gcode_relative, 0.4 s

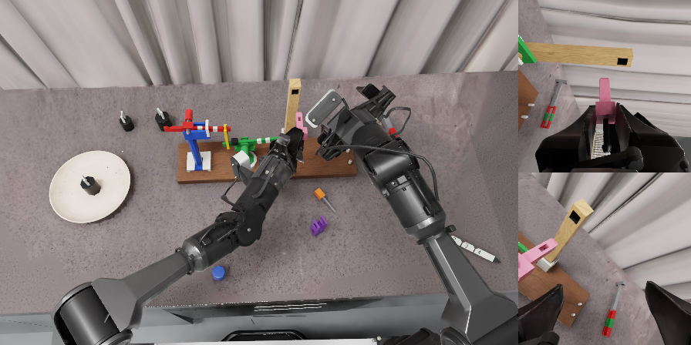R 422 -165 274, 83 7 -55, 45 -66 60, 90. L 388 -78 232, 84 -53 -7, 9 0 100, 21. Camera 2 9 852, 45 -1 -89, -3 -100 0

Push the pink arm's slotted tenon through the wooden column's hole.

T1 G91 G1 X0.4 Y0.2 Z1.5 A0.0 B-0.1 C0.2 S90.1
T2 G91 G1 X12.6 Y0.1 Z1.1 A-0.1 B-0.2 C0.2 S0.0
